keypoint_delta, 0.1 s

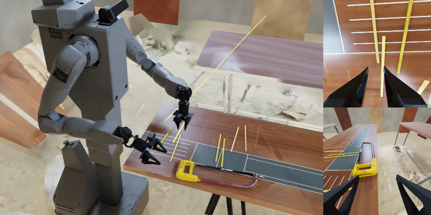R -1 1175 1292, 87 37 -32, -35 1 -94, 89. L 115 1244 1611, -6 98 -20, -92 2 38, 38. Camera 1298, 0 56 83, 100 0 0

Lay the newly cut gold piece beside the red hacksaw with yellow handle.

R501498500 L498507518489497497498499494
